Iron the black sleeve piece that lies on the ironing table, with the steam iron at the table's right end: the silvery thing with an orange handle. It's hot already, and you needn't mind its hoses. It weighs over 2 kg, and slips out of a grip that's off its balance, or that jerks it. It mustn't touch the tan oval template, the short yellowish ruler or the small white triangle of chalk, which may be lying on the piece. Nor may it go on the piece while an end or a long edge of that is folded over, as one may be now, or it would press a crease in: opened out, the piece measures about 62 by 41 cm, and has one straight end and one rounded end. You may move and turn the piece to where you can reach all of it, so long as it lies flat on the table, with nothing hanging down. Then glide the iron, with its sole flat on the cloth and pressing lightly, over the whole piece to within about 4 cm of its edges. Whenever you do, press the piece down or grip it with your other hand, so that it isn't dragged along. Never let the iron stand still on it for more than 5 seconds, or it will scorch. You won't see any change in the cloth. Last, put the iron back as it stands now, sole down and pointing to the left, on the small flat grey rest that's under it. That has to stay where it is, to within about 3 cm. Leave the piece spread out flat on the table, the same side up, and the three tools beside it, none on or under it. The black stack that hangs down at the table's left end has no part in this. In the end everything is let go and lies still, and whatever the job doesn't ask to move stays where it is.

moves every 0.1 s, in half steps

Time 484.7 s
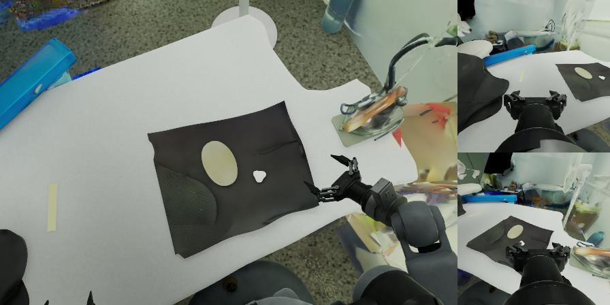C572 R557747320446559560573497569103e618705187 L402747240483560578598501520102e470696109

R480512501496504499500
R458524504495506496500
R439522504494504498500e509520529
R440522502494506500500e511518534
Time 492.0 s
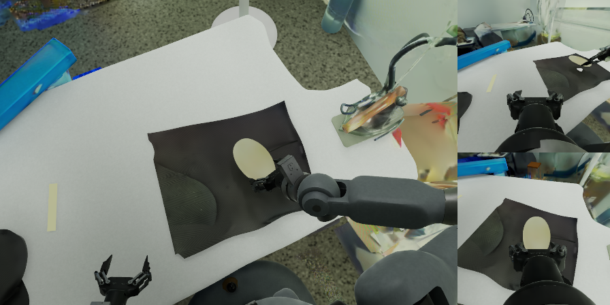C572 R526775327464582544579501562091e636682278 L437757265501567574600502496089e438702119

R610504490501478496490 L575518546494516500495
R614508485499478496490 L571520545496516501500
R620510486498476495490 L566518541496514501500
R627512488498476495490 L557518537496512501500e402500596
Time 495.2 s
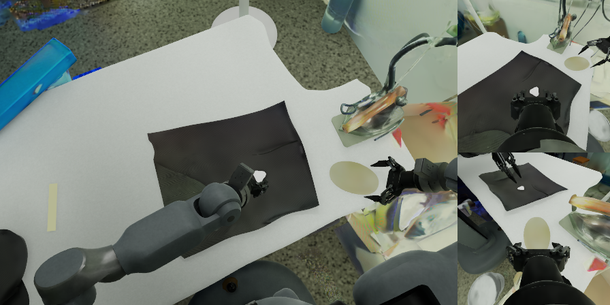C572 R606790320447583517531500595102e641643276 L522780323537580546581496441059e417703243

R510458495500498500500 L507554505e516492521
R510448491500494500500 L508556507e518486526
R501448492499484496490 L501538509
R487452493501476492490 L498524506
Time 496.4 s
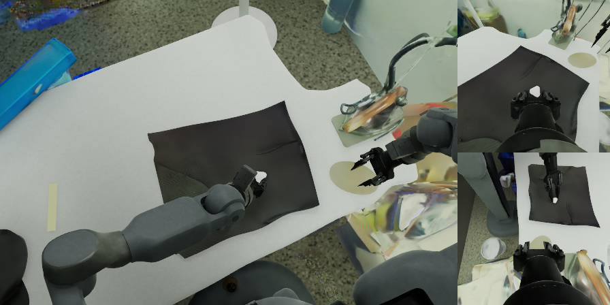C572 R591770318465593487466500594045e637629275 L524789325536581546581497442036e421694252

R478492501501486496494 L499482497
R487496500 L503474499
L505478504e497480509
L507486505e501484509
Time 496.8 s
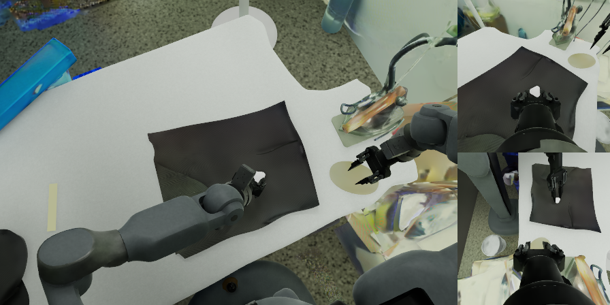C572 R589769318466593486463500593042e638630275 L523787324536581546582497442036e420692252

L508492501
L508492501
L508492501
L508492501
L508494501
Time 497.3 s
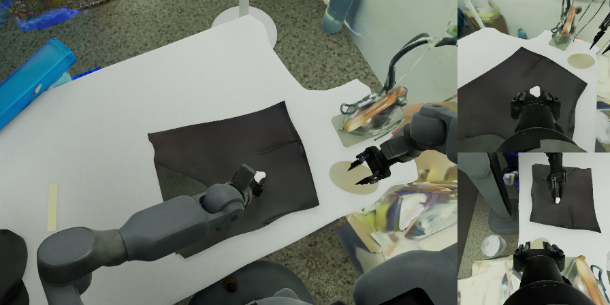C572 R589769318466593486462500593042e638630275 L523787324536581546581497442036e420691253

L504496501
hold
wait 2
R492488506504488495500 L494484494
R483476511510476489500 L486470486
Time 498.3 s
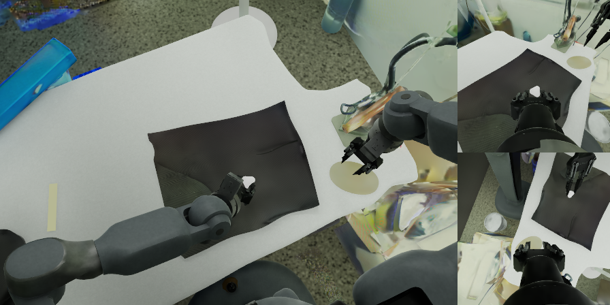C572 R582759323488599492430498572042e636628277 L512777316533580550585498448036e408685245

R441460528519444483500 L426498410499482502490
R441474528515446488500 L428500404500482500490
R434492530511446493500 L422504404500480500490
R433502533508444494500 L426502405498480499490
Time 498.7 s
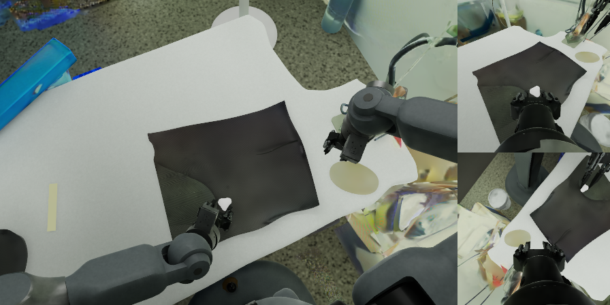C572 R570755329498600500407498538042e632631285 L494776299524580555593499462036e395685229

R428514536503440497500 L425502407498478499490e451518389
R425520543503438499500 L422502408500478500490e454518379
R424528547503436499500 L423502407501478498490
R421530548503434499500 L424500411500478500490
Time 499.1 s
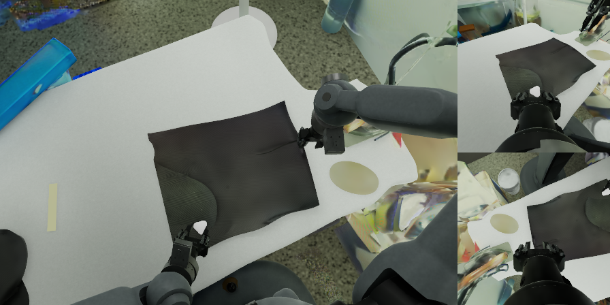C572 R554759338498600501400498491042e615626301 L477776282514579560598500478036e386685206

R419530549503434499500e410508568 L423504407498478499490
R418528551502434501500e413516560 L422502408500478500490e479476369
R419528549502438501500 L420504408498478499490e487470366
R423526549503440499500 L422502410498478499490
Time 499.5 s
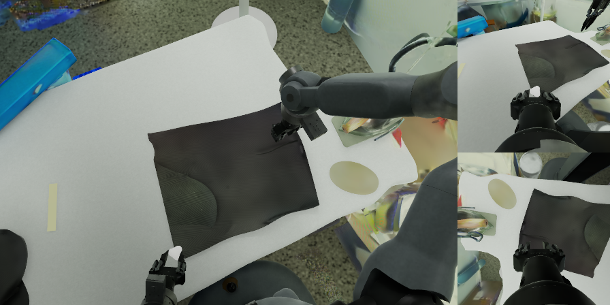C572 R537764347497600502417498445042e597628312 L459776265503579562600500495036e382679181

R427526544500444500500 L422502417500478500490
R431524543502448501500e406502532 L425510414500480500490
R434522542502450501500e398494525 L435528426497486501490
R440520542503450499500 L446544436497490501490
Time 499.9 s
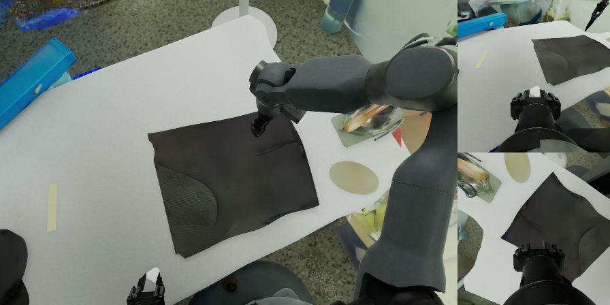C572 R523768353495600500441497419042e581630318 L446778251496578562600500506036e383669165

R442524543503452499500 L457552455
R438522543502450501500e394504511 L467560463e505506485
R428522546504446501500e379504505 L478546477e505512493
R434522555507442498500 L485532488
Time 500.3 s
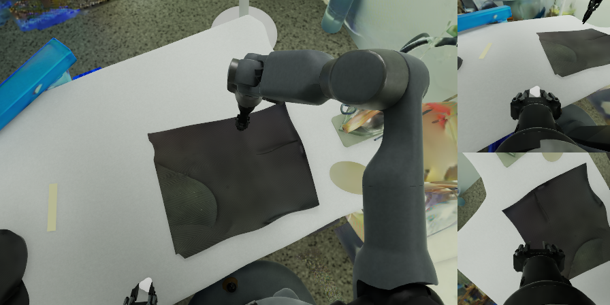C572 R508774362494600499482498402042e559633321 L439788245494578562600500509036e384669161

R436524547504446499500 L497516497500500500514
R440522544503450499500 L499508496498500499505
R450518539503460499500 L499504496498500499513
R457514536504466499500 L499502497499500502509
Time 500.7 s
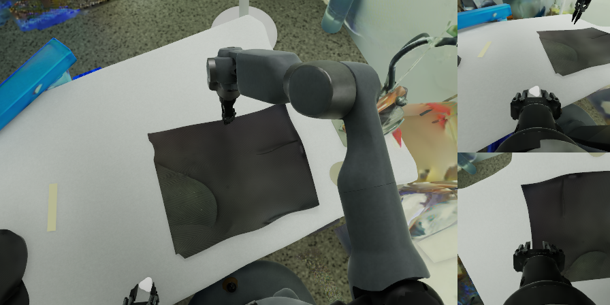C572 R496778369494600498516499401042e546640321 L439789244494579562600500509047e383670162

R479508522503482499500 L499502497499500502507
R496502511e501512503
R504498506e511506504 L501502496
R499498502
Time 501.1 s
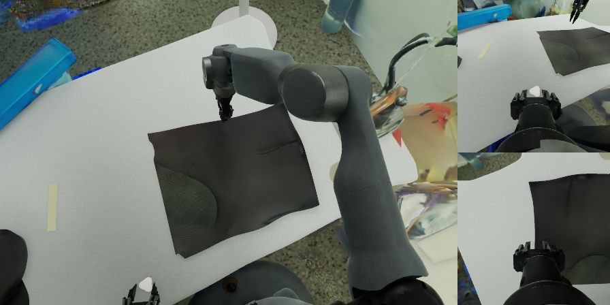C572 R495779371495600499521500402042e544643321 L439789244494579562600500509051e383670162

hold
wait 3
R500520500 L503486499
R498542499 L508470496
R499554497 L522456514
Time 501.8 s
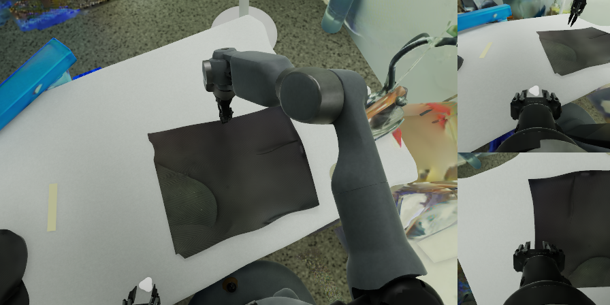C572 R495784371495600499521500402042e543647321 L440786243494579561600501509051e384670162

R496552501 L537448534500498500500
R497532503e509536505 L559454566497496497500
R496516501e513522505 L575464586495494496500
R495504502499502504480 L582474604497492497496
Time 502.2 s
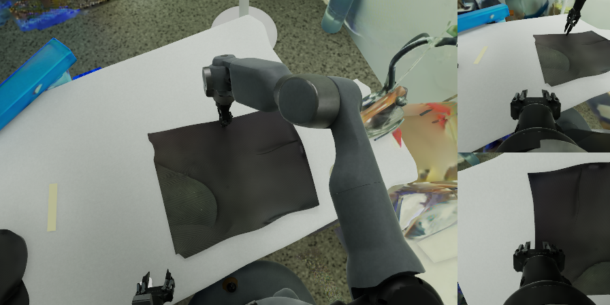C572 R494790371495600499521500402039e543653322 L452780255492582556599500514051e384681175

R497504501499500502480 L583484606497492497500e533622620
R501504503502500501473 L578488609496492499495e552618616
R502504501502500501482 L575494604494488498500
R503504499500500500483 L574492607494488498500
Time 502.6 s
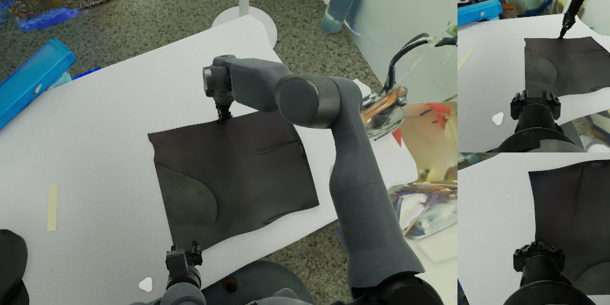C572 R494790371494600500521501402010e544654322 L470778275490586551598499520046e394703202

R503502497498500499491 L572492609494488500500
R501502498500500500492 L568494607494490500495e583546619
R501502498500500500492e514508503 L565496602494490500495e566482647
Re516510504 L549496583494490500495
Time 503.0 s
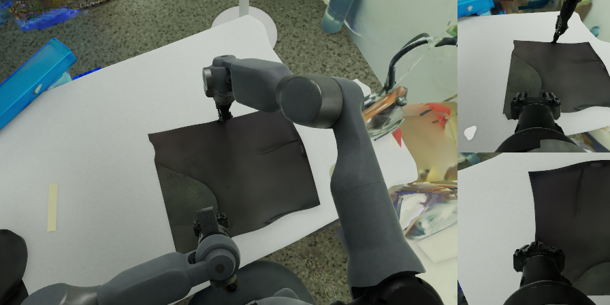C572 R494790371494600499521501402009e545654322 L486777295488589545596499527042e409708228

L531494573497492503500
L513502534497494501500e522474550
L498498516
L496502501
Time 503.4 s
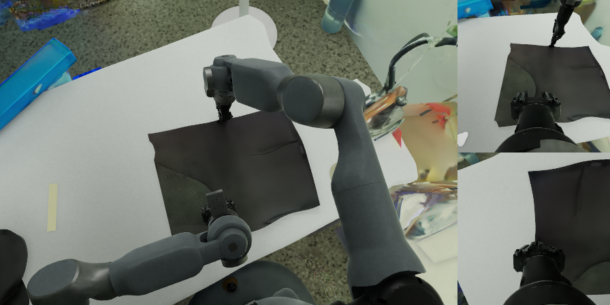C572 R494790371494600499521500402009e545655323 L489776301487589543596500530041e413704238

L497500503
L497500503
hold
hold
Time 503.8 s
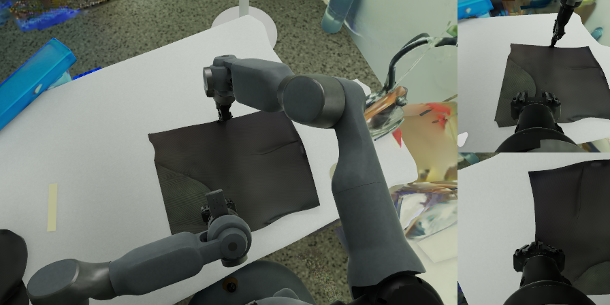C572 R494790371494600499521500402009e546655323 L489776301486589543595500530040e414704238

hold
L499520504
L497542508
L497554508
L497556508e507498511
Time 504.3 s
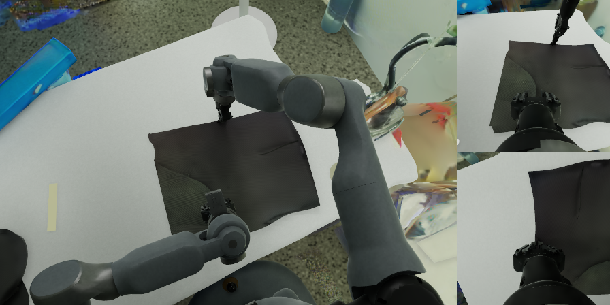C572 R494790371494600499521500402009e546655323 L488784303487589543595500530040e414705238

L501538504e505488517
L496518505
L503506503502500501481
L504504501502500501481
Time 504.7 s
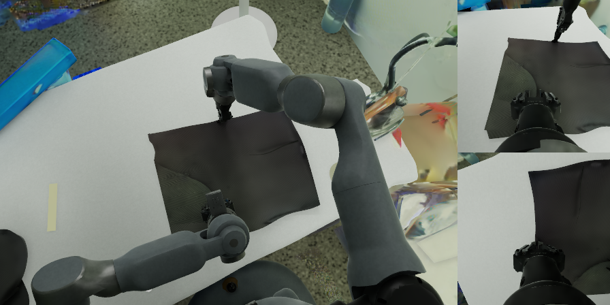C572 R494790371494600499521500402009e546655323 L488788304486589544595500530030e414703240

L504502499500500500473e501478520
L503502497498500499482e500474523
L504502499500502500483
L503502499500502500490
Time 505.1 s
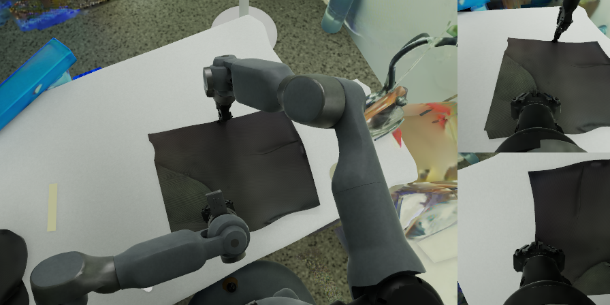C572 R494790371494600499521500402009e546655323 L488788304486589544595500530010e414701242

L503502499500500500490
L503500499500500500490e500484513
Le500484513
hold
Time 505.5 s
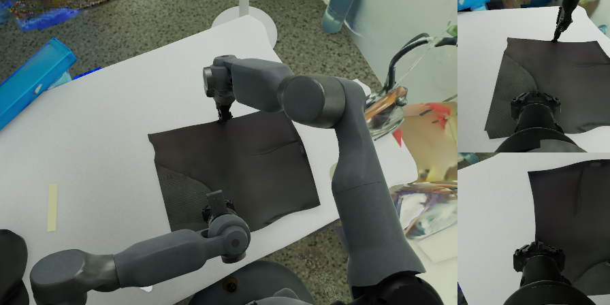C572 R494790371494600499521500402009e546655323 L488788304486589544595500530010e415700243

hold
hold
L498490499500500500509
L496480499
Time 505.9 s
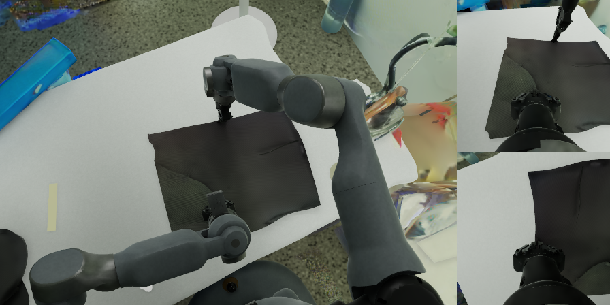C572 R494790371494600499521500402009e546655323 L488787304486589544595500530011e414698244

L494466500502500501500
L492458499504498501500e487464512
L486448497e482454515
L480444495506500502500
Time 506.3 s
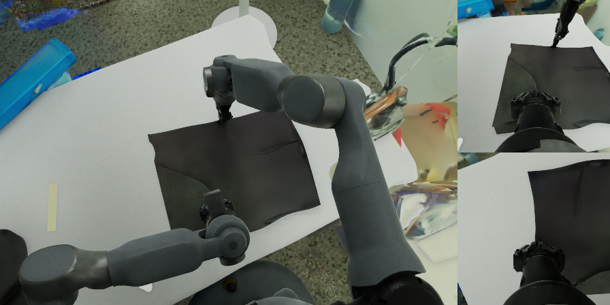C572 R494790371494600499521500402009e546655323 L486779303485588545595500531011e411692245

L470436494508500503500
L465428490506500502500
L453428488506498502500e457428491
L448432486506500502500e452418485
